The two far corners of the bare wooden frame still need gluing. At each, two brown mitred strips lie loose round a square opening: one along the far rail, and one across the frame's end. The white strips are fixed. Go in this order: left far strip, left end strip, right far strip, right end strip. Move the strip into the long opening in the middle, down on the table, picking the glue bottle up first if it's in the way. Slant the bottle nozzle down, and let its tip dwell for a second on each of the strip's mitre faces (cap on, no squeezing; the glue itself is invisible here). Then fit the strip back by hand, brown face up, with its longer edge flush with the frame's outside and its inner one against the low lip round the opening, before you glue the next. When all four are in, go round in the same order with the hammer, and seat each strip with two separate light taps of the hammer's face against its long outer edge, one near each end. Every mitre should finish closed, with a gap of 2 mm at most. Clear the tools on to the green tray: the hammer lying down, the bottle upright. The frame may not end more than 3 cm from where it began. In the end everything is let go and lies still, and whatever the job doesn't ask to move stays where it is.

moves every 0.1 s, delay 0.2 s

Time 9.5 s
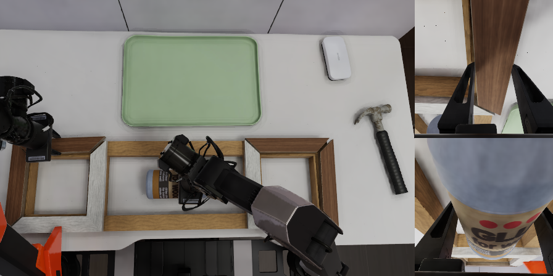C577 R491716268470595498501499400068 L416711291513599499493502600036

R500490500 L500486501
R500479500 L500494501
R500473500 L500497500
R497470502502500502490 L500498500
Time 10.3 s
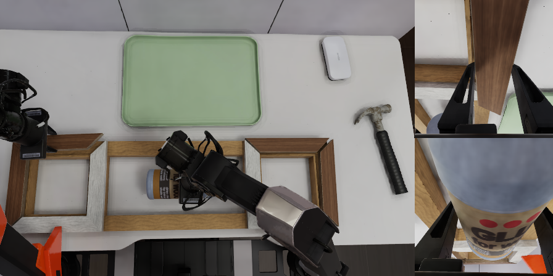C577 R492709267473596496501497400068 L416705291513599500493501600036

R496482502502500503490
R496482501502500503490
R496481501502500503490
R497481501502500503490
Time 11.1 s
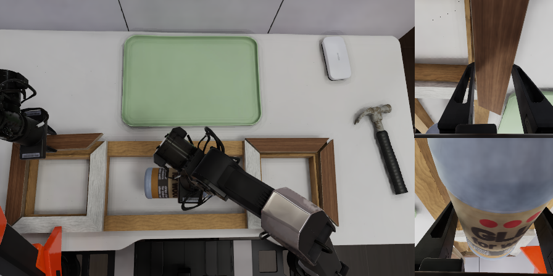C577 R492703268473596496501496400068 L416705291513599500493501600036

R497489501502500503490
R497489501502500503490
R498491500502500503490
R499493500
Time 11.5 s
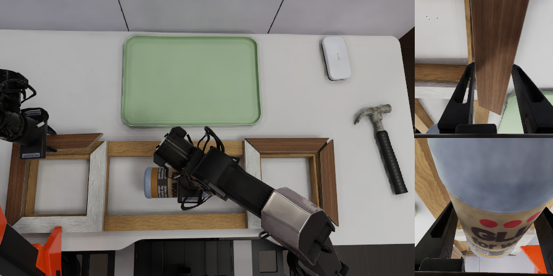C577 R492703268473596497501497400068 L416705291513599500493501600036

R500496500
hold
hold
hold
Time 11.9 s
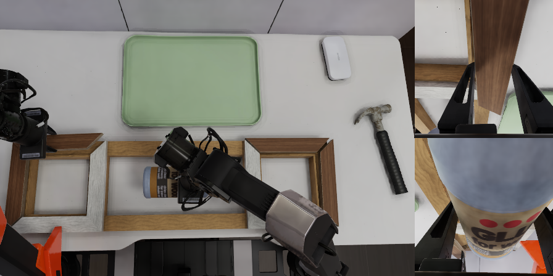C577 R491701268471596498501498400068 L416705291513599500493501600036

hold
R504498501497495501490
R508495501495490502490
R512493504493488503490
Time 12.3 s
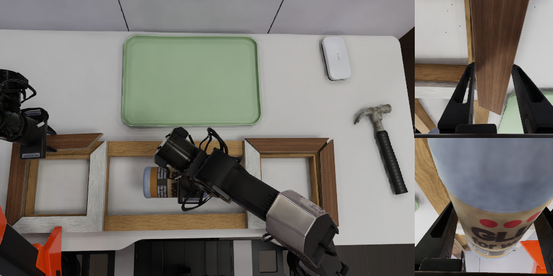C577 R491700267470595497503498400068 L416705291513599500493501600036

R515493506491487505490
R515493505490488507490 L514500495
R515494505491489507490 L528500491
R510497504494494504490 L524499492
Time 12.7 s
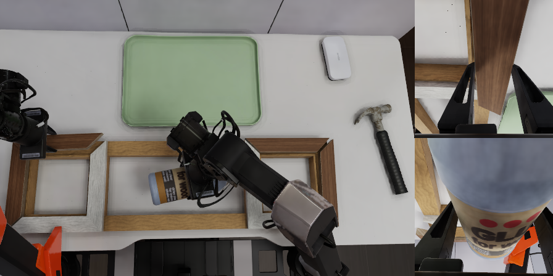C577 R495697267466592481524489403068 L417705291513599500492501600036

R508498503495496504490 L524499492500503500490
R508497501495493507490 L529500491
R510495501494493508490 L537500488
R508498502495497504490 L523500492
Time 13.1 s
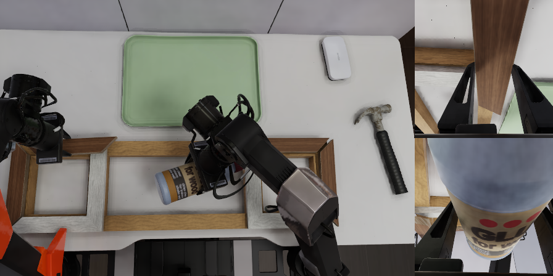C577 R499694269461587471537486408068 L427704288513599499492502600036

R507498502495498505490 L523500492
R508496500495495509490 L529500491500501501490
R511495500495495509490 L537500488500503501490
R509497500496498505490 L523500492
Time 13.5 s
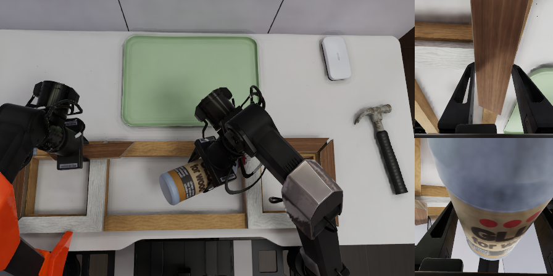C577 R501693269455582464546486412068 L438704285512599499492502600036

R507496499496498506490 L523500493
R508494499496496510490 L529500492
R511493500495497511490 L537500489501503499490
R509496500496499506490 L523501493
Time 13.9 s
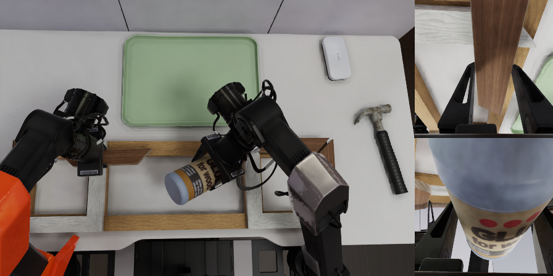C577 R504691270449576459553490416068 L449704281511599499493502600036

R508496499497500506490 L523502493
R508494499497498510490 L530502492
R509492499497498513490 L538502489
R508495500497500507490 L524503493
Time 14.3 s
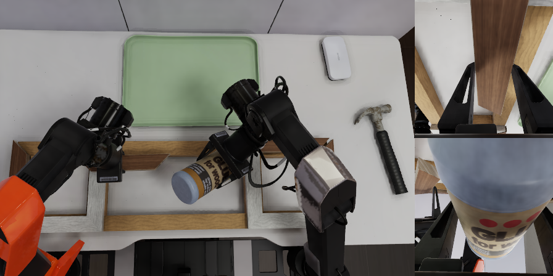C577 R507689271443568455558495419068 L459704278513599500494501600036

R507496499497501507490 L523503493
R507493499498500511490 L529503491500501500490
R510492500499500513490 L537503488
R507495501498501507490 L523504492
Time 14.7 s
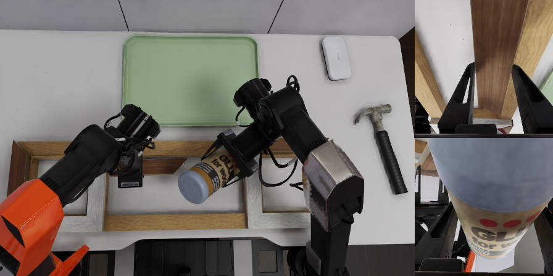C577 R509687271435560453560503420068 L470703275513599500495501600036

R507494500498502509490 L517516495
R509492500500502514490 L516528496
R509493500499502511490 L513527494
R510492501501503512490 L505528496
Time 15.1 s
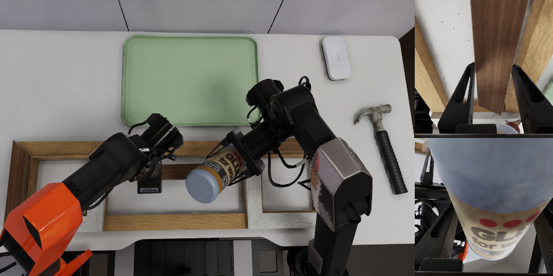C577 R512685272427551454560514421068 L480706273514599501496500600036

R510490501502504517490 L501530499
R513489501502506517490 L499527499
R513490502503507516490 L498521498
R510491501503506514490 L499511499499501500521
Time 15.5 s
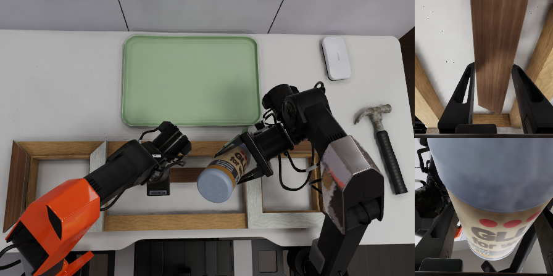C577 R516682273417538458554530421068 L483716272514599500496500600036

R508492501502506511490 L500505499499501500521
R504495501499504506490 L500503500500500500516
R502497500498502502490 L500502500
R500497500497501502490 L499488500
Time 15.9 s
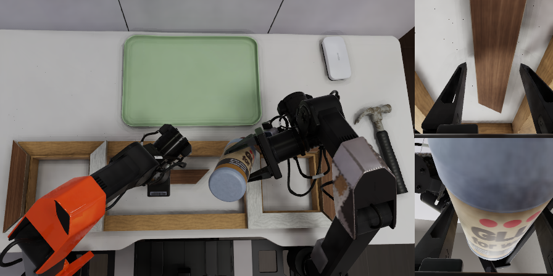C577 R519680273410526465543544421068 L483720272514599500497501600055

R500497500497501502490 L499474500
R500498500497501501490 L493467501
R500498501497502501490 L485466502
L481469502
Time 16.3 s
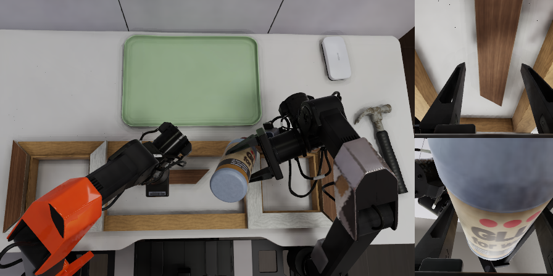C577 R519680273410526466543544421068 L482714271513599499497502600056

R495503491499497501490 L475477503
R488507481499493501490 L468485502
R484509475498490500490 L463489501
R481510471499488500490 L464489500
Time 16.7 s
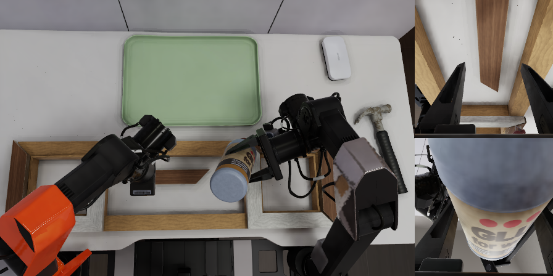C577 R519680272410524465543544421068 L474704272513599500498501600056

R480512470499488499490 L465489500
R480514468499487499490 L465490500500499501500
R486509477499491499490 L476493500
R487509478499491499490 L478493500
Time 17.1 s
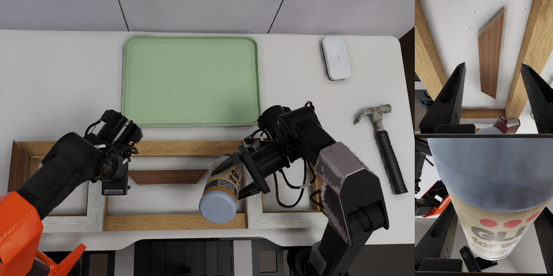C577 R513683263415524453552543427068 L462701272513599499498501600056

R486511478500491500490 L476494500
R486512477499491499490 L475494500
R488510481499492499490 L480494500
R491507485500494499490 L485496500
